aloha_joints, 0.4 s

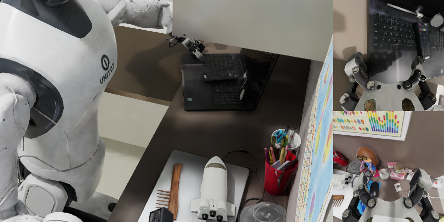R joints -85 -76 122 -127 -50 -27 60, 459 -347 276, 94 25 -25, 25 -97 1, 120. L joints 123 -43 -132 -52 17 -47 -32, 182 742 30, 74 4 -67, 33 -89 31, 120. Camera 536 -710 967, -26 72 -64, 94 34 0
[2.138, -0.744, -2.312, -0.904, 0.301, -0.817, -0.553, 1.00, -1.492, -1.335, 2.122, -2.225, -0.865, -0.464, 1.053, 1.00]

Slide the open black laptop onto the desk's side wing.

[2.239, -0.833, -2.368, -1.081, 0.284, -0.720, -0.565, 1.00, -1.492, -1.335, 2.122, -2.225, -0.865, -0.464, 1.053, 1.00]
